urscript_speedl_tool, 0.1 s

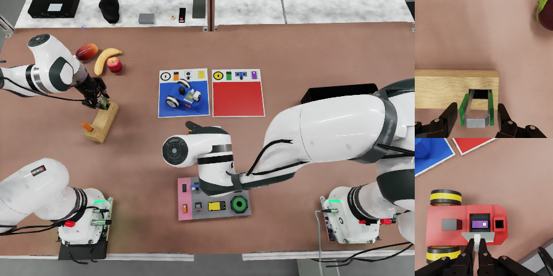R -44 821 252, 13 95 28, 89 1 -46, 9. L -493 846 504, 9 100 -3, 25 1 97, 57. Camera 936, -2 93 36, 100 2 0

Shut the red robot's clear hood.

speedl(in_tool([0.045, 0.004, 0.013, 0.01, -0.72, -0.01]), a=5) # right
rq_move(255) # right
speedl(in_tool([-0.003, 0.002, 0.003, 0.00, 0.00, 0.00]), a=5) # left
rq_move(91) # left
